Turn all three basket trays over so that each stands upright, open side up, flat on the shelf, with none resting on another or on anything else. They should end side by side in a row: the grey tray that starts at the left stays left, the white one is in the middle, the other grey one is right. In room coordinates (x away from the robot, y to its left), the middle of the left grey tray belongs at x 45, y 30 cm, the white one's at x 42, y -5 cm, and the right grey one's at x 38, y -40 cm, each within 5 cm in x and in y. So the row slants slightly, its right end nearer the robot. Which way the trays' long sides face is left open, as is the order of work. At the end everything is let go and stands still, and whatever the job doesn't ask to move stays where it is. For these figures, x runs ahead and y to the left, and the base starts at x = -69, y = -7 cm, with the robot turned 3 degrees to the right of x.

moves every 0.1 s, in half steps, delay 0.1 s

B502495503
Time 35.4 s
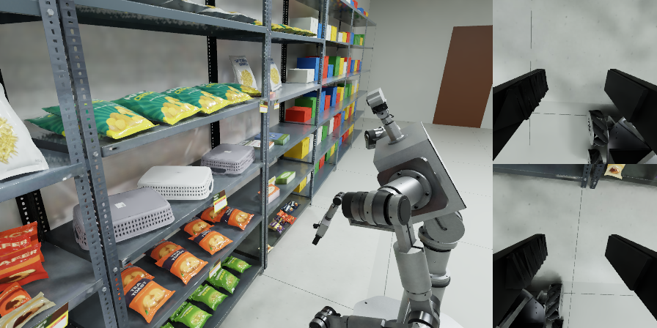C520 R609767631471595516542497591072e693671594 L536771428471595514543500590072e614666388 E500529

B503490501
R496498502 B505486501
B506483501
B507482501
B507482501
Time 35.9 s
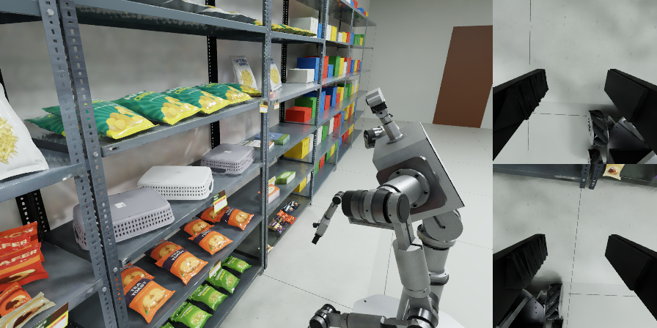C520 R608767634471595516542497591072e693671597 L537771431471595514543500590072e615666391 E500529

B507482501
B506482501
B506482501
B506482501
B507482501
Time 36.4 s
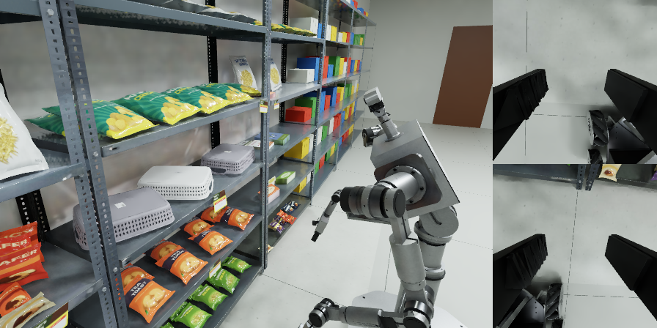C520 R609767640471595516542497591072e693671603 L538771437471595514543500590072e615666397 E500529

B507482501
B507482501
B506482501
B506482501
B506483501
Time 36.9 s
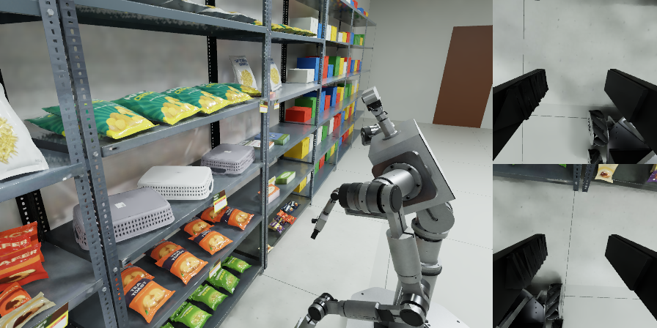C520 R609767646471595516541497591072e693671609 L538771443471595514543500590072e616666404 E500529

B507483501
B507483501
B507482501
B506482501
B506482501
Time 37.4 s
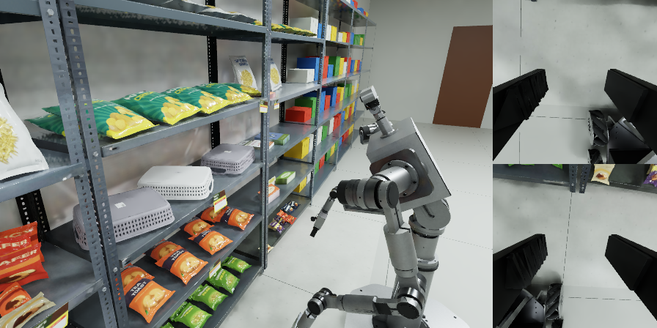C520 R609767652471595516541497591072e694671616 L539771449471595514543500590072e617666409 E500529

B506482501
B507482501
B507482501
B507482501
B507482501
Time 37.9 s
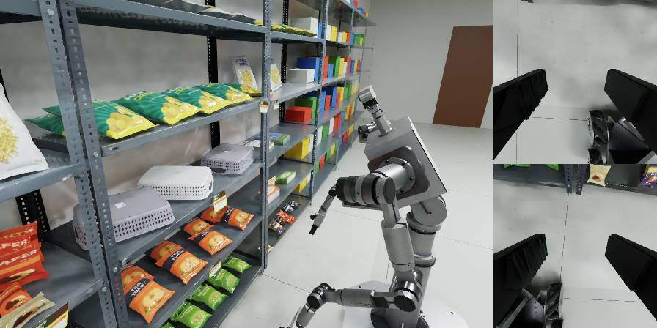C520 R610767658471595516541497591072e694671622 L540771455471595514542500591072e618666416 E500529

B506482501
B506482502
B506482501
B507482501
B507482501
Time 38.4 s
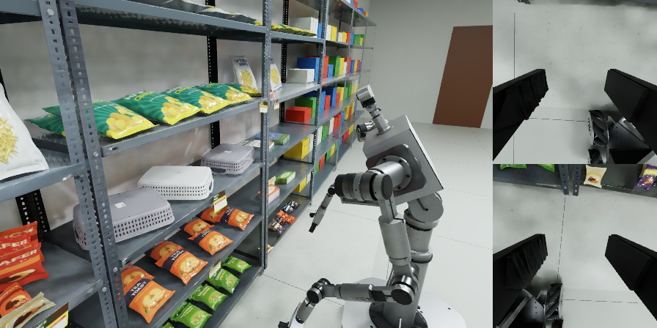C520 R610767664471595515541497591072e694671628 L540771461471595514542500591072e619666422 E500529

B507482501
B506482501
B506482501
B506482501
B507482501
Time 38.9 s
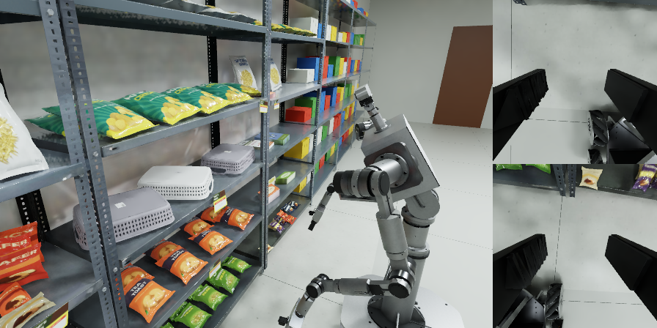C520 R610767670471595515541497591072e695671634 L541771467471595514542500591072e619666428 E500529

B507482501
B507482501
B507482502
B506482501
B506482501
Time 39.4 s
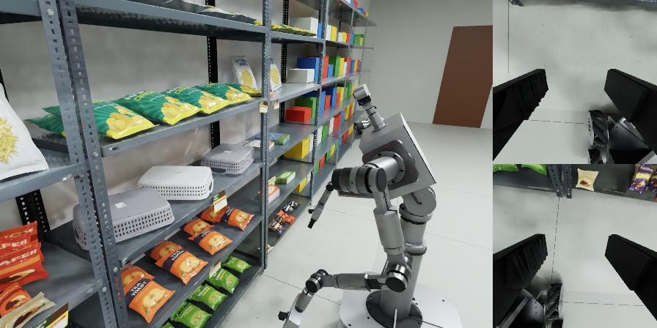C520 R610767676471595515540497591072e695671641 L541771473471595514542500591072e620666434 E500529

B506483501
B507483501
B507483501
B507482501
B506482501
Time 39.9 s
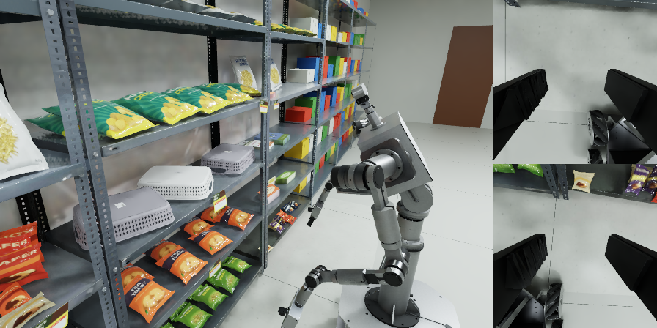C520 R610767682471595515540497592072e695671647 L542771478471595514542500591072e621666440 E500529

B506482501
B506482501
B507482501
B507482501
B507482501
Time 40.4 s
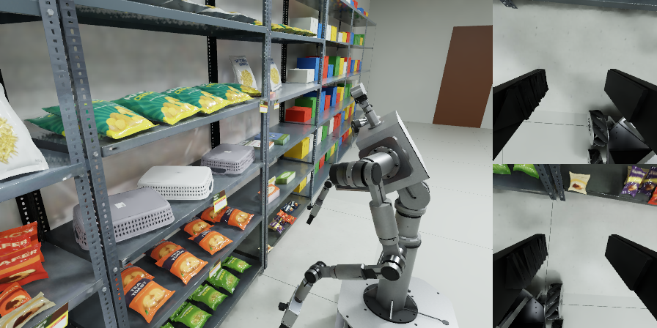C520 R610767688471595515540497592072e695671653 L543771484471595513541500591072e621666446 E500529

B507482501
B506482501
B506482501
B506482501
B507482502
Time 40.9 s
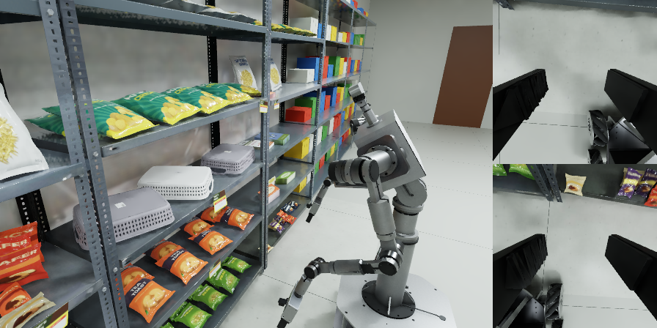C520 R611767694471595515540497592072e696671659 L543771490471595513541500591072e622666452 E500529

B507482502
B507482501
B506482501
B506482501
B506482501
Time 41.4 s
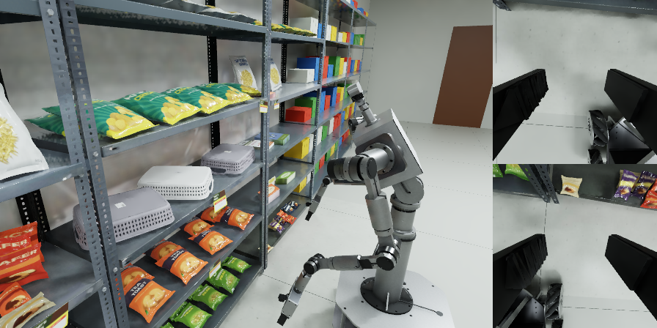C520 R611767701471595515539497592072e696671666 L544771496471595513541500591072e623666458 E500529

B507482501
B507482501
B507482501
B506482501
B506482501
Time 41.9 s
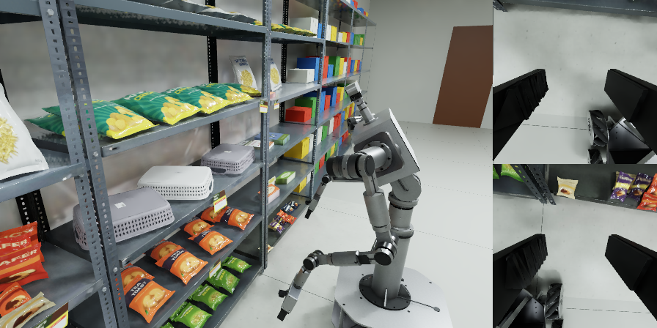C520 R611767707471595515539497592072e696671672 L544771502471595513541500591072e623666464 E500529

B506482501
B507482501
B507482501
B507482501
B506482501
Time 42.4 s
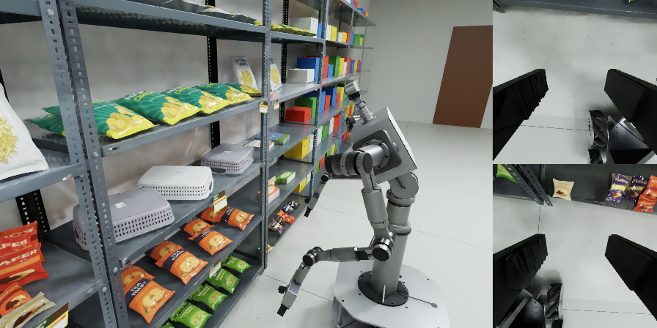C520 R611767713471595515539497592072e696671678 L545771508471595513540500591072e624666470 E500529

B506483501
B506483501
B507483501
B507482501
B507482501
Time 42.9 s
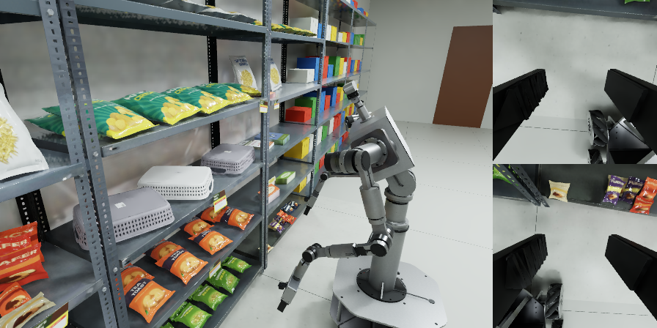C520 R611767719471595515539497592072e696671684 L546771514471595513540500592072e625666476 E500529

B505486501
B503491501
hold
hold
hold
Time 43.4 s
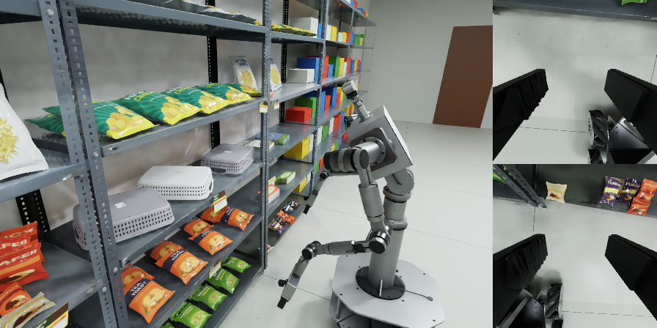C520 R611767722471595515539497592072e696671688 L546771517471595513540500592072e625666480 E503530

hold
E628514
E628514
E581505
E521501
hold
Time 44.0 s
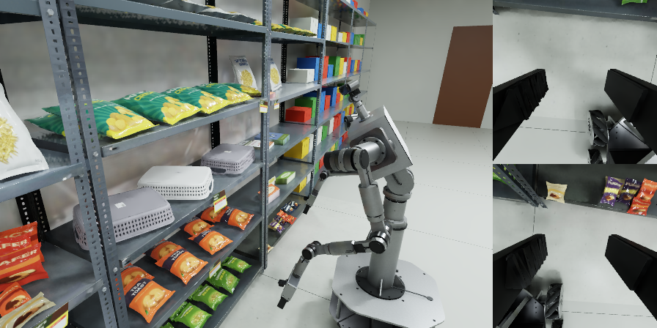C520 R611767722471595515539497592072e696671688 L546771517471595513540500592072e625666480 E525532

hold
L486494498498502502500e494502496
L448474491494508510500e478504486
L400446483490518520500e456506475
L360418480484526528500e435504463
